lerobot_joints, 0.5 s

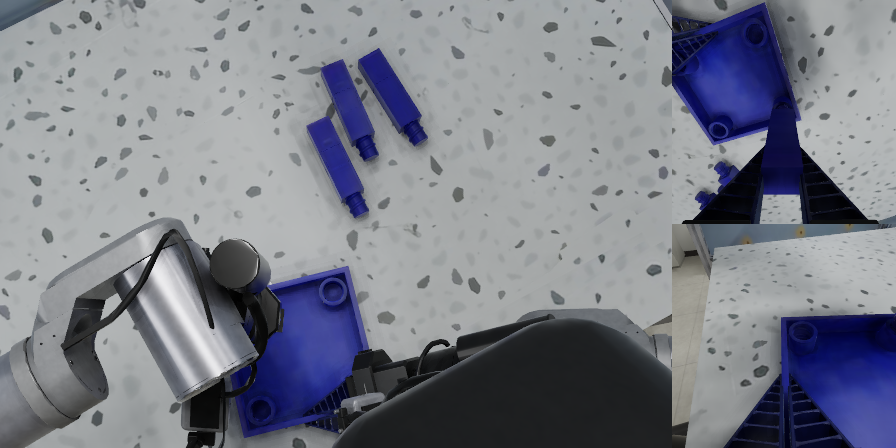R joints 2 -39 59 -113 -46 18 -133, 132 67 23, 21 86 -47, 97 -24 0, 6. L joints -64 47 -62 -123 67 92 -145, 275 89 129, 0 1 -100, 53 85 0, 30. Camera 176 13 1012, 14 -8 -99, -47 -88 0
{"right_j1.pos": 2.2, "right_j2.pos": -39.1, "right_j3.pos": 59.5, "right_j4.pos": -112.9, "right_j5.pos": -45.8, "right_j6.pos": 18.4, "right_j7.pos": -133.4, "right_grip.pos": 6, "left_j1.pos": -63.7, "left_j2.pos": 47.4, "left_j3.pos": -62.4, "left_j4.pos": -123.2, "left_j5.pos": 66.9, "left_j6.pos": 92.2, "left_j7.pos": -144.9, "left_grip.pos": 29}

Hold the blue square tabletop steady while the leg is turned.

{"right_j1.pos": 2.2, "right_j2.pos": -39.1, "right_j3.pos": 59.5, "right_j4.pos": -112.9, "right_j5.pos": -45.8, "right_j6.pos": 18.4, "right_j7.pos": -133.4, "right_grip.pos": 0, "left_j1.pos": -62.8, "left_j2.pos": 46.8, "left_j3.pos": -63.5, "left_j4.pos": -121.9, "left_j5.pos": 65.3, "left_j6.pos": 91.0, "left_j7.pos": -144.3, "left_grip.pos": 0}
